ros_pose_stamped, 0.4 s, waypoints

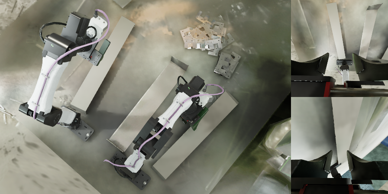R 330 -255 78, -4 -54 -84, -10 -84 54, 52. L 274 220 325, 50 2 -87, 1 -100 -2, 87. Camera 98 -190 1333, 16 13 -98, 63 -78 0
right_pose: {position: {x: 0.3303, y: -0.2550, z: 0.0781}, orientation: {x: 0.959, y: -0.054, z: -0.003, w: 0.279}}
right_gripper: {position: 0.0524}
left_pose: {position: {x: 0.2739, y: 0.2201, z: 0.3246}, orientation: {x: -0.966, y: -0.004, z: -0.259, w: 0.011}}
left_gripper: {position: 0.0869}

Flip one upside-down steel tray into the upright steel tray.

right_pose: {position: {x: 0.3243, y: -0.2563, z: 0.0786}, orientation: {x: 0.957, y: -0.054, z: -0.019, w: 0.286}}
right_gripper: {position: 0.0522}
